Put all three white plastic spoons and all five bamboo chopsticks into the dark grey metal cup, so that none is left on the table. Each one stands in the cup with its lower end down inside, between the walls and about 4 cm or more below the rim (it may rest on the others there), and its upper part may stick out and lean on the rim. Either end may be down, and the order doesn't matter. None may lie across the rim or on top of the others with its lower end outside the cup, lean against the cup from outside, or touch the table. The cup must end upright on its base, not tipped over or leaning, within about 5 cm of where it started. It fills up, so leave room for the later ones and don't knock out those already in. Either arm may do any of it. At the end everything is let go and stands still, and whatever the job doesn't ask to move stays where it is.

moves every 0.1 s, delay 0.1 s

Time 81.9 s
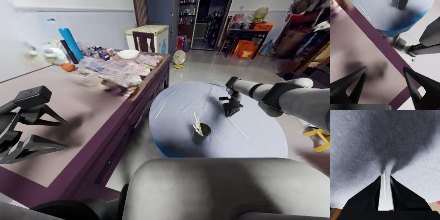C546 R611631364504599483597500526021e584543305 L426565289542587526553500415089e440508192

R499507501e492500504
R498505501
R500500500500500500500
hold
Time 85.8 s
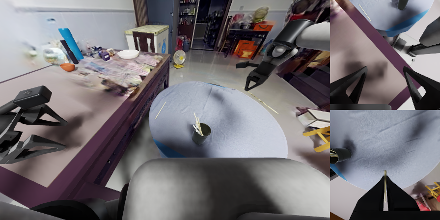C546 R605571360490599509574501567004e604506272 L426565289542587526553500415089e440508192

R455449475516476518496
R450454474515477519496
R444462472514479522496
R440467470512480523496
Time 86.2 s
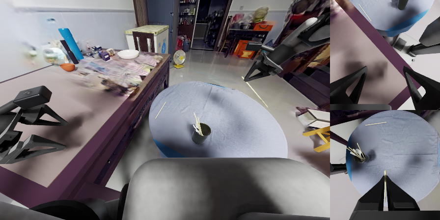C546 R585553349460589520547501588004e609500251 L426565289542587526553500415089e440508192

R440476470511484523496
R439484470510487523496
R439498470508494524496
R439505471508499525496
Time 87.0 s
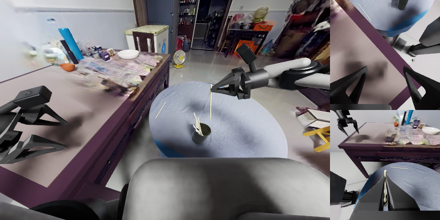C546 R540553327413544523526500597004e610503235 L426565289542587526553500415089e440508192

R497538497
R502540498
R509542500
R510542500
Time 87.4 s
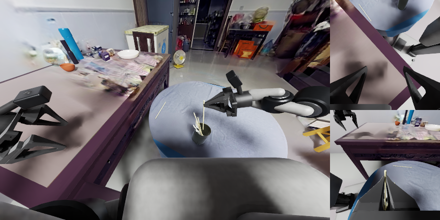C546 R539569324412541524526500597004e612507240 L426565289542587526553500415089e440508192

R509535500
R507528500
R503513501501500500520
R501504501501500500520
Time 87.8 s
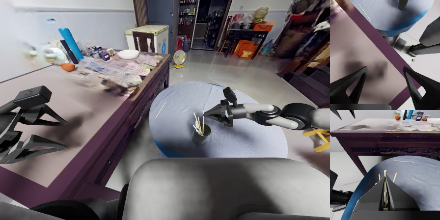C546 R542582324412541524526500597005e613510246 L426565289542587526553500415089e440508192

R500499501502501501516
R501499502
R501499502
R501499502
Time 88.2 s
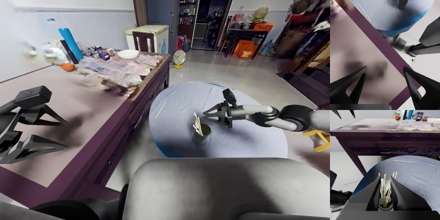C546 R542583324412541524526500597022e613511247 L426565289542587526553500415089e440508192

R501499502
hold
hold
hold
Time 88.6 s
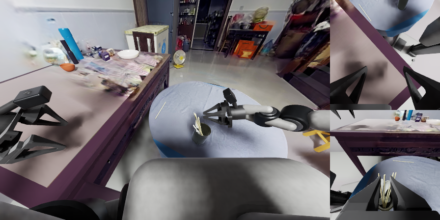C546 R542583324412540525527499596022e613510247 L426565289542587526553500415089e440508192

hold
R513492497499496496500
R526485495498492492500
R520482505498484484500
R505483515499478478500
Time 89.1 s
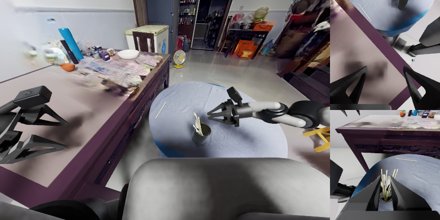C546 R548580322414548516518500598022e612509245 L426565289542587526553500415089e440508192

R478490520500473477500
R465497522501473477500
R455506526503473476500
R449510527504473477500
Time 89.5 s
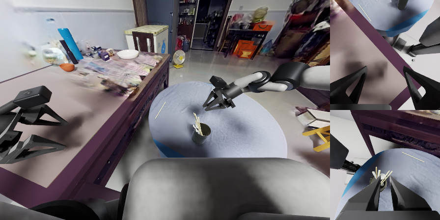C546 R541578331433574490484499599022e609508260 L426565289542587526553500415089e440508192

R443513530507473478500
R441517530509473479500
R439522529510473480500
R438525529511474481500
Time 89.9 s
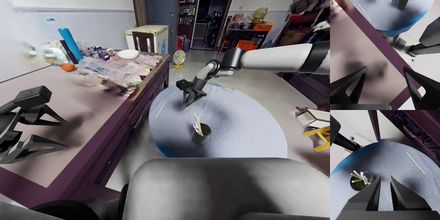C546 R522585344466592481450499586022e595512287 L426565289542587526553500415089e440508192

R438531528513476483500
R439536526513476485500
R443543522513476488500e440533530
R447550519513477488500e441536522
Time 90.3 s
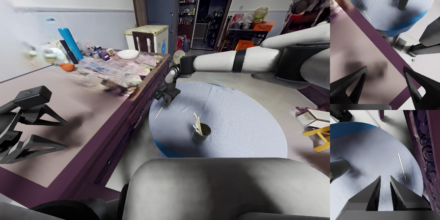C546 R500597358494600495424498565022e571520304 L426565289542587526553500415089e440508192

R456560513512480490500
R462564510513481492500
R474557503508487497500
R484548499503493499500
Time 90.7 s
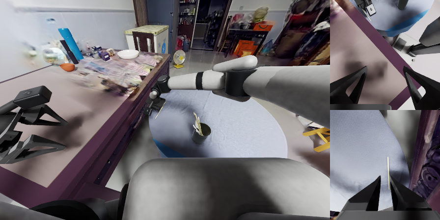C546 R485620365507599514409500542022e551533310 L426565289542587526553500415089e440508192

R494526499
R497508499
R497499499
R497498499
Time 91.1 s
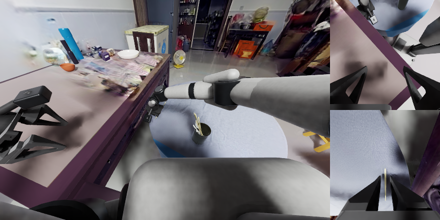C546 R484631365507598516408501539022e546540310 L426565289542587526553500415089e440508192

R497498500
R498498500
R498498500
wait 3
R500501498
R500503497
R500504498
R500505499
R501507500
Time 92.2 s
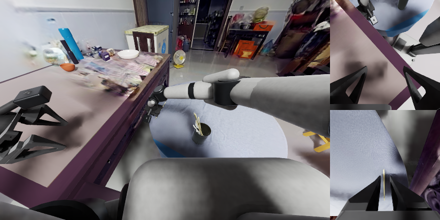C546 R483630365507598516407500538022e546540310 L426565289542587526553500415089e440508192

R502508500
R503507500
R503507500
R502507501
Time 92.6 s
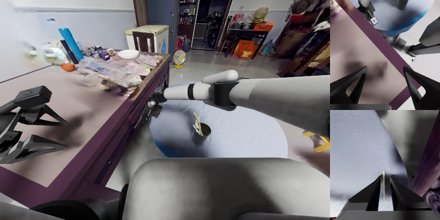C546 R483632365506598516407500538022e546541310 L426565289542587526553500415089e440508192

R502507500
R502507500
R502507500
R502507500
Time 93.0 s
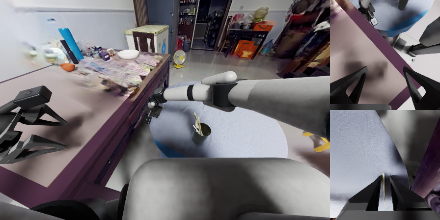C546 R482633365507598516408500538022e545542310 L426565289542587526553500415089e440508192

R500500500
hold
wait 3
R501500501
R501500501500500500478
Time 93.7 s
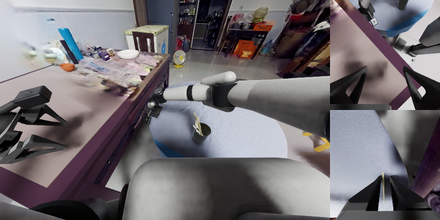C546 R482633365507598517407500538022e545542310 L426565289542587526553500415089e440508192

R500500500500500500478
R500500500500500500490
hold
hold
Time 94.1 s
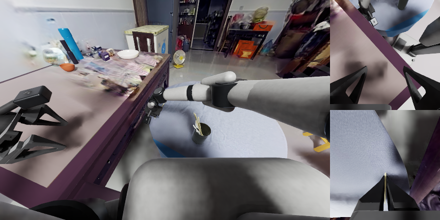C546 R482633365507598517407500538003e545542310 L426565289542587526553500415089e440508192

hold
R501490500
R500478500
R501465501
R501458503
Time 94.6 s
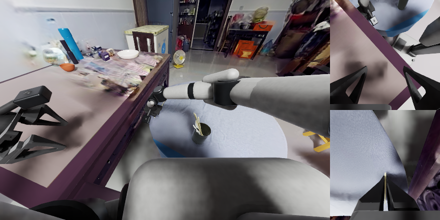C546 R482628364507599516407500537003e546539310 L426565289542587526553500415089e440508192

R501472504
R502490503
R502501499
R502502499
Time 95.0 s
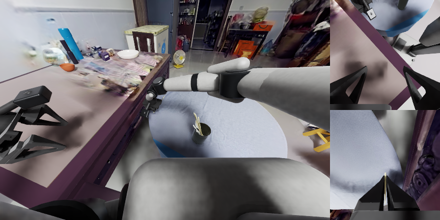C546 R482619365506598517407499538004e548533310 L426565289542587526553500415089e440508192

R501502498
R500502498
R501501498
R501501499
hold
